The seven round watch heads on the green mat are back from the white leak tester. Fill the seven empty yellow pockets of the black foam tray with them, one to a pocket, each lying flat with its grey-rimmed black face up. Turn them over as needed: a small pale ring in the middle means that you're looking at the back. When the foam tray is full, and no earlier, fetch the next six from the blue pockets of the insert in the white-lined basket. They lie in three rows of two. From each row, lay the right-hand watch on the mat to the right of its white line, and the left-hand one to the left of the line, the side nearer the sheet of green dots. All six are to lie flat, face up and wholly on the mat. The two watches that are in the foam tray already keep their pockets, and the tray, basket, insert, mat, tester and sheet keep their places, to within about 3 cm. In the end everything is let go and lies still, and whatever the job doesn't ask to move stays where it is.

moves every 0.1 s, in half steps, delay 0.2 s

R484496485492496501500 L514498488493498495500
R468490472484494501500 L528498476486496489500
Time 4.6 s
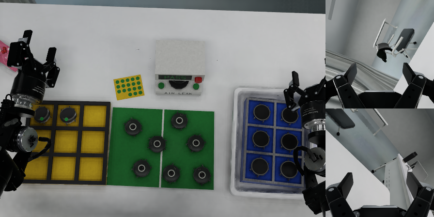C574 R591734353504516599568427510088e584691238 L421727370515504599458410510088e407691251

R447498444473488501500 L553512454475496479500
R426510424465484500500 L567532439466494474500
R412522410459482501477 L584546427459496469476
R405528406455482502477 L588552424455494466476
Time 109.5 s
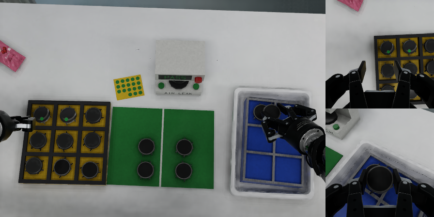C574 R565751327468571562589502545046e601667242 L404747318505593538400503505057e385655247

R353502493502492502490
R353508493502494502490e443554527
R359520492499494504490e433558523
R370534490497494504490
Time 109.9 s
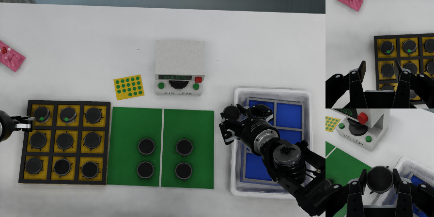C574 R539751326466571561588501548046e593673248 L404747318505593538400503505057e385655247

R402548493
R422556493500496502490
R457560493
R479556494
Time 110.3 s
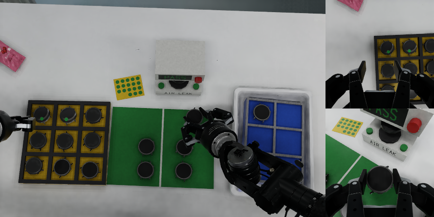C574 R517758325464571560586502550046e580683252 L404747318505593538400503505057e385655247

R494544497
R494532497
R494516497
R494506497
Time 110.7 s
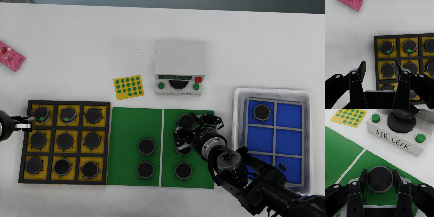C574 R513769324463571560586502551046e572688252 L404747318505593538400503505057e385655247

R496500499
hold
hold
R498500500500498500514
R498500500500498500512
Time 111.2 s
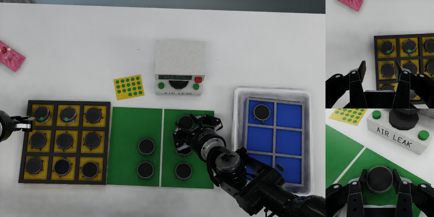C574 R513770324463571560586502551046e571689251 L404747318505593538400503505057e385655247

R500500502500500500509
hold
hold
hold
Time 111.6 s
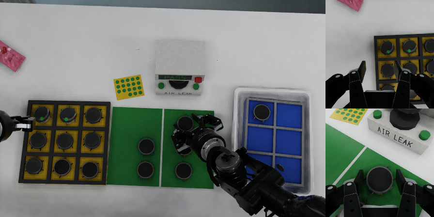C574 R513770324463571559586502551057e572688252 L404747318505593538400503505057e385655247

R500476500
R502452500
R545432508504506503500
R587428513506510503500
R629444518506512499507
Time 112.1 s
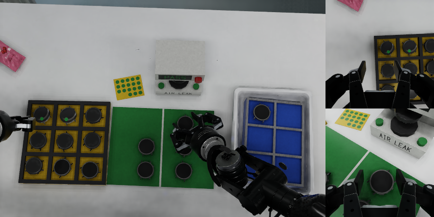C574 R514761324462570560586504551057e578685251 L404747318505593538400503505057e385655247

R643456519506514499507
R645472517506514501505
R639482516506512501500
R627494514504512501500
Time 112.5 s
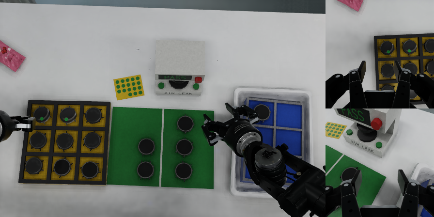C574 R536752327465567565589503545063e591678246 L404747318505593538400503505057e385655247

R614502512502512500500
R582518506502508498500
R560528506502506498500e498518486
R528520501
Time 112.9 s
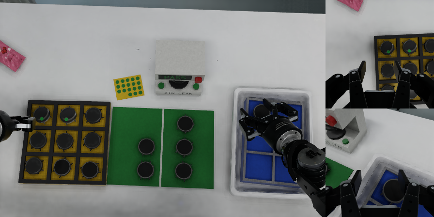C574 R559751330469565570592503538064e598673241 L404747318505593538400503505057e385655247

R507510497
hold
hold
hold
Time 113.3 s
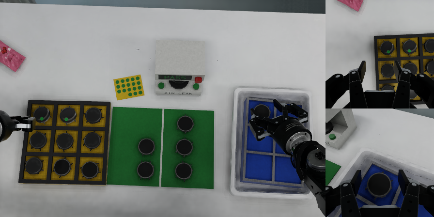C574 R564754330471565570593502537064e598676240 L404747318505593538400503505057e385655247

hold
R502510498
R502522498
R500526498
R496524497
R496516497
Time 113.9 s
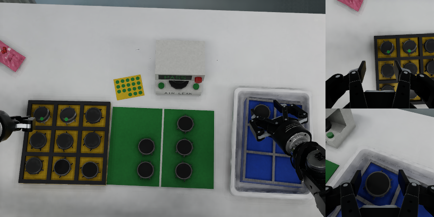C574 R565757331471564571593502536064e596677240 L404747318505593538400503505057e385655247

R498512498
R500506498500500500464
R498504498500500500464
R498502498500500500477
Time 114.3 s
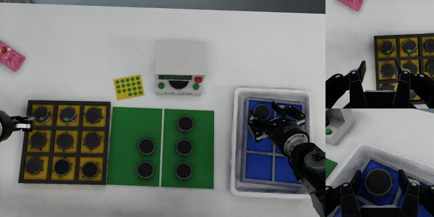C574 R565759331471564571593502536058e595679240 L404747318505593538400503505057e385655247

R498502498498500500483
R500502498498500500483
R500502498500500500483
R498480498
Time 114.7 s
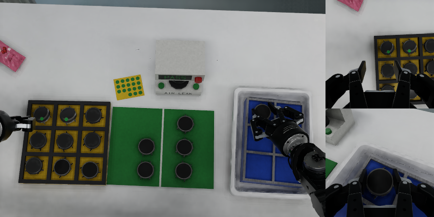C574 R565759331471564571593502536046e596678240 L404747318505593538400503505057e385655247

R498458498
R469446489500490500490
R435446477502480500490
R401468463502474500490
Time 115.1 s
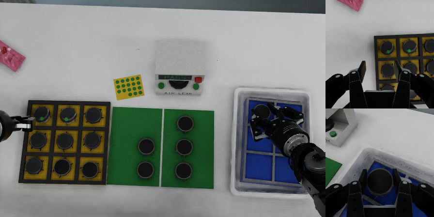C574 R562755329470565570593503538046e597676240 L404747318505593538400503505057e385655247

R388488456500474498490
R375502450500472500490
R370504451502472502490
R372512452500472502490
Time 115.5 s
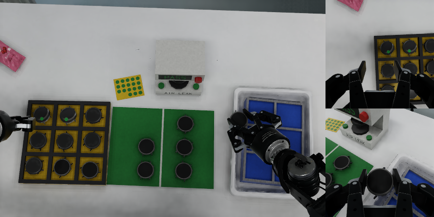C574 R543750321458565564585502553046e598674240 L404747318505593538400503505057e385655247

R370512451500472502490
R370516451500472502490e453540516
R368518451500470502490e446542517
R373522450500472502490
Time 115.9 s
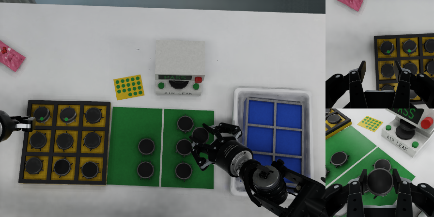C574 R517753311446565554572502569046e591680244 L404747318505593538400503505057e385655247

R373524450500472502490
R380524455500474502490
R387524458500476502490
R405524463500478502490
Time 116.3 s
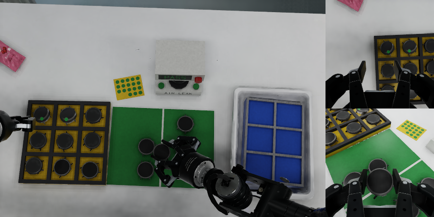C574 R489759299435565540555502584046e578688248 L404747318505593538400503505057e385655247

R416522469502480502490
R439526479502486500490
R454530484500490500490
R477528492
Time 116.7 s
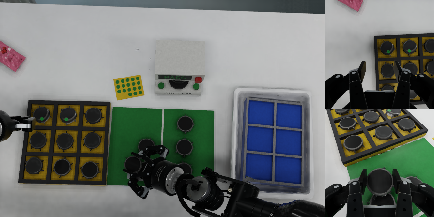C574 R474764293431564532544502590046e566691250 L404747318505593538400503505057e385655247

R490524496
R498514500
R500506500
hold
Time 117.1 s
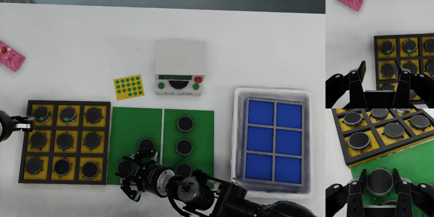C574 R470770292430565530541503591046e560693250 L404747318505593538400503505057e385655247

hold
hold
hold
R500500500500500500514
R500500500500500500512
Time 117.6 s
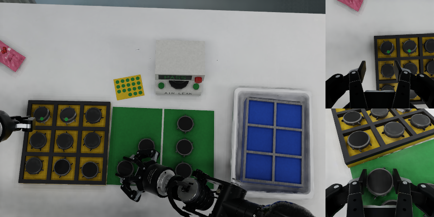C574 R470770292430564530541503591046e559694250 L404747318505593538400503505057e385655247

R500500500500500500509
hold
hold
hold
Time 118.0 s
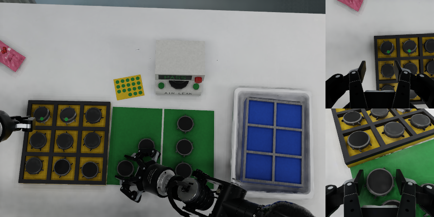C574 R470770292430564530541503591056e561693250 L404747318505593538400503505057e385655247

R506480501498502500500
R514460502498506498500
R560450518495522495500
R599452523487534492500
R629460526486542487500
R635460527486544487500
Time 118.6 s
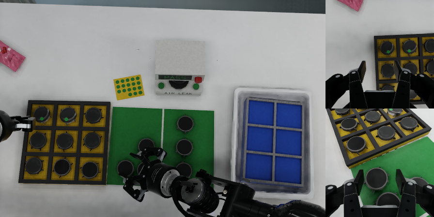C574 R480761293437569535553506584056e570690249 L404747318505593538400503505057e385655247

R640462526484544487500
R642462526484544487500
R640464526484544487500
R640466526486546485500
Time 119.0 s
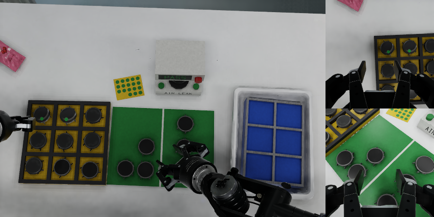C574 R504754298454578543575509565056e584686244 L404747318505593538400503505057e385655247

R632468525486542485500
R624470521486538487500e547428512
R610472523490534490500e539358566
R608464535496530485500
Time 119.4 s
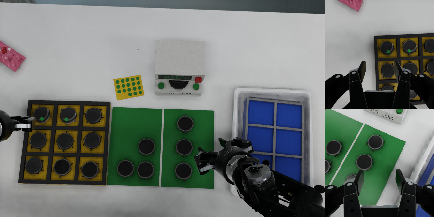C574 R530748302475587543593508537056e594679241 L404747318505593538400503505057e385655247

R591460540500524488500
R568470528497520491500
R541488511497512495500e500460510
R514488513
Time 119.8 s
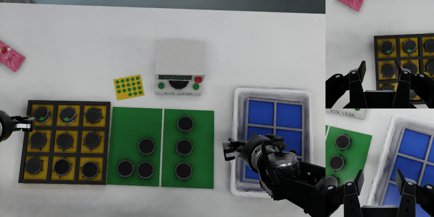C574 R550744306491591540599504515056e599658249 L404747318505593538400503505057e385655247

R503494505
R504498501
R504500501
hold
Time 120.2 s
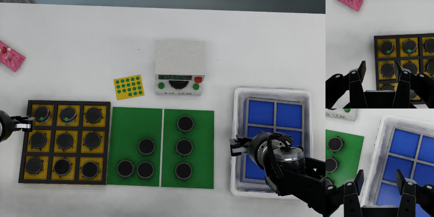C574 R552742307492591541599503514056e599654251 L404747318505593538400503505057e385655247

hold
hold
hold
hold
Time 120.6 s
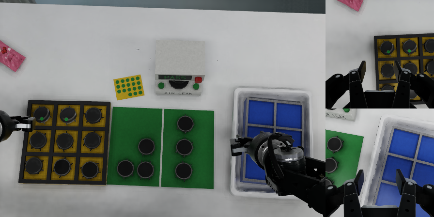C574 R552742307492591541599503514056e599654250 L404747318505593538400503505057e385655247

hold
hold
hold
hold
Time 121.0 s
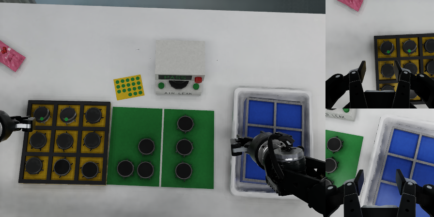C574 R552742307492591541599503513056e599654250 L404747318505593538400503505057e385655247

hold
hold
hold
hold
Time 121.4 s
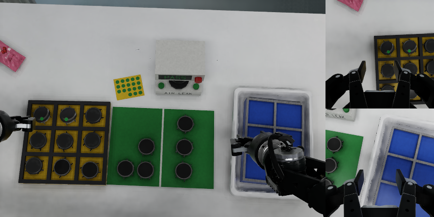C574 R552742307492591541599503513056e599654250 L404747318505593538400503505057e385655247

done
